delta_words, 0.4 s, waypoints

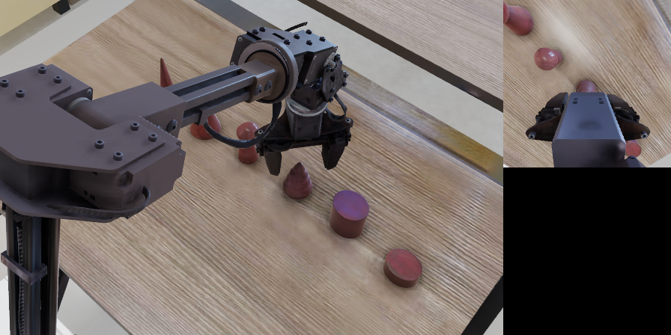R 54 526 389, 2 100 3, 99 -2 14, 50. Camera 586, 0 81 58, 100 0 0

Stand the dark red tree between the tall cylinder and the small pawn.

R left 4 up 74 near 5 tipnear 2 tipleft 1 open 1
